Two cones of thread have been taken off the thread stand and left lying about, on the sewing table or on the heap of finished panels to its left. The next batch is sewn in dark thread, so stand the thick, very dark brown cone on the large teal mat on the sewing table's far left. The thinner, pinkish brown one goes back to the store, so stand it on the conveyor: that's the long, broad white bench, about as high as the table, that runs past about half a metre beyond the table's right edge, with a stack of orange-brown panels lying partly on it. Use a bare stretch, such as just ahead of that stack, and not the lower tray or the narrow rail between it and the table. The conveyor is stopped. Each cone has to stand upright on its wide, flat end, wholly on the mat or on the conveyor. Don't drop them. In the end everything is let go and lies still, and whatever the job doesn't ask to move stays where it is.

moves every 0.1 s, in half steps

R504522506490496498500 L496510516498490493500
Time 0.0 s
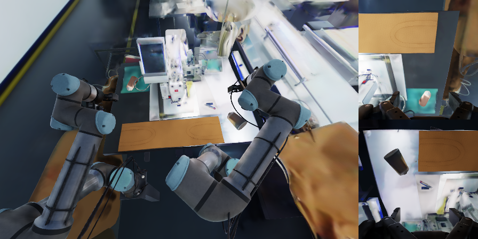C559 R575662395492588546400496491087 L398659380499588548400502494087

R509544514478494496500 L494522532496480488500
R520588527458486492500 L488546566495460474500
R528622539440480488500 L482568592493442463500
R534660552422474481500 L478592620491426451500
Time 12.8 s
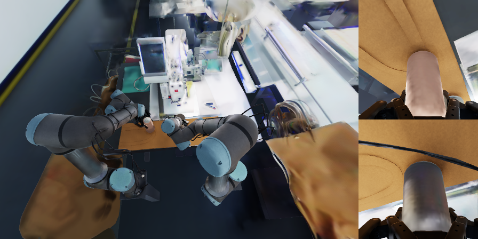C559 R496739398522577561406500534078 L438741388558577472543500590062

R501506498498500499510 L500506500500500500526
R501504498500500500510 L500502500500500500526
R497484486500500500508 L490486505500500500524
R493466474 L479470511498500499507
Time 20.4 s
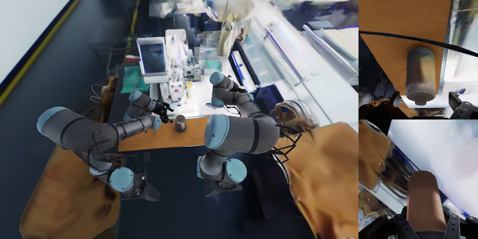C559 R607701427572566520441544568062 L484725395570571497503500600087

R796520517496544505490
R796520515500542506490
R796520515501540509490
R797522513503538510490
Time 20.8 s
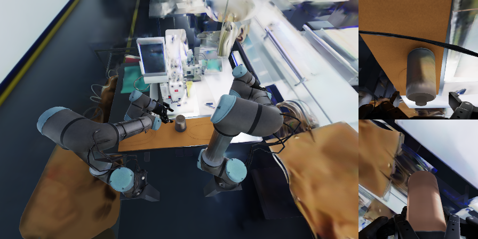C559 R643704429572569506453543577062 L484725395570571497503501600087

R798522511505536510490
R797522509506534511490
R797524507508532512490
R795524506511530511490
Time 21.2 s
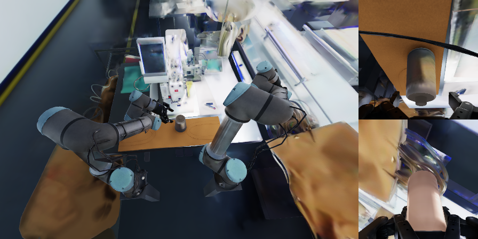C559 R678707431569572497462540584062 L484725395570571497503501600087

R796524504513528511490
R796526504515526510490
R795528502517524511490
R795532502522522510490
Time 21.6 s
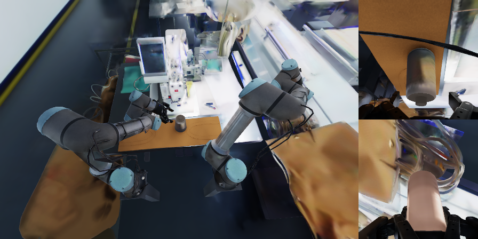C559 R714710432565576494470533590062 L483725395570571497503501600087

R794536499524520509490
R792544499527518508490
R791550496529516509490
R783572493533514508490
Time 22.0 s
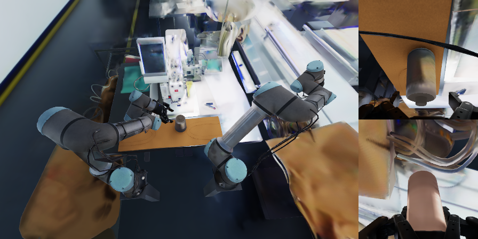C559 R749715433562579497476522595062 L483725395570571497503501600087

R775592492537512510490
R737620490536510512490
R702642488534510513490
R639642489526506510490
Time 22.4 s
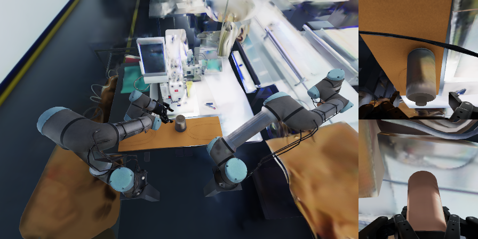C559 R779729432558581506480507598062 L483725395570571497503501600087

R589634491517504506490
R549596495509502504490
R525562497
R513532499
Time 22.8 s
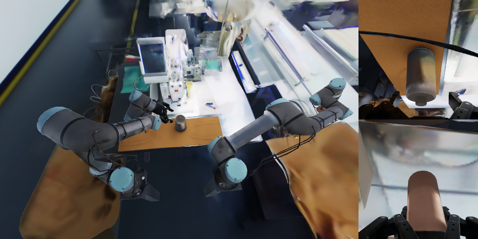C559 R787742431556582510481501598062 L483725395570571497503501600087

R506514500
R504504501
hold
hold
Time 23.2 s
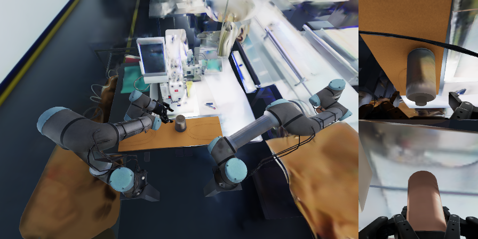C559 R788743431556582510481501598062 L484725395570571497503501600087

hold
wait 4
R501522498 L517514496501498498500
R501544498 L531528493
R501558498 L553552490
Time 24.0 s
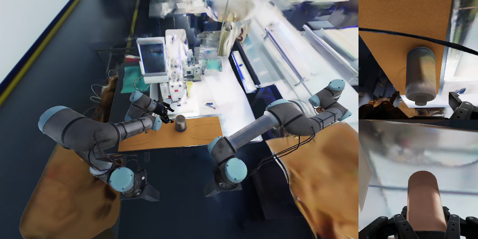C559 R788744431556582510482500598062 L485726395571571498503500600087

R499568497 L568570490
R499560497 L572576491
R499552497 L571574493
R499538497 L560564495
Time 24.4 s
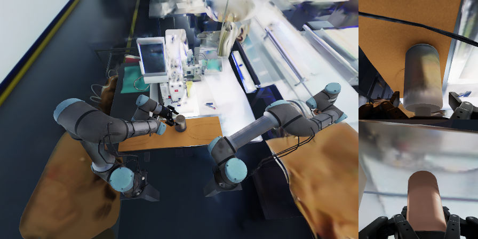C559 R788752431556582510482500598062 L494734394571570498503500600087

R499526497 L551556496
R499516497 L536540497
R499510497 L522526498
R499506497502500501525 L511516498500500500460
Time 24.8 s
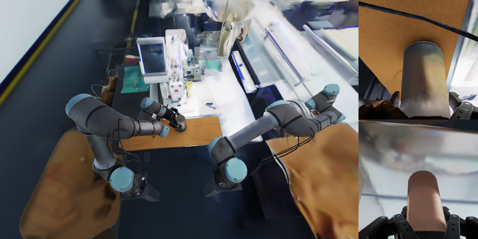C559 R788753431556582510482500598062 L498739393571570498502500600087

R498506499502500501525 L507510498500500500460
R498506499500500500525 L503506499500500500460
R498506499499500502525 L501504498
R488484498500502500520 L501504498499500502460
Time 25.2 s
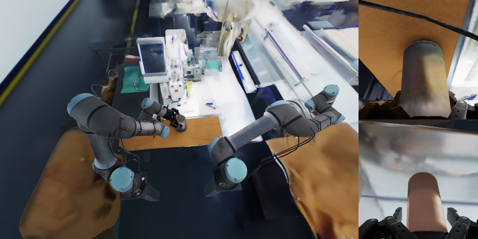C559 R788755431556582511481500598085 L499740393571570498502500600078

R476462495500502500505 L499504497499500502460
R454430491 L498482499499500502460
R437394491 L498460499
R427374489 L484428502
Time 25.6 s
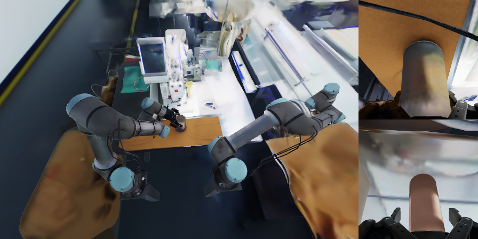C559 R785751430556582510482500598087 L499740393571571498502500600078

R423360488 L471400508499498497490
R442368490 L417398522497494490490
R462380494 L367402533495488485490
R479414498 L324418546493484480490
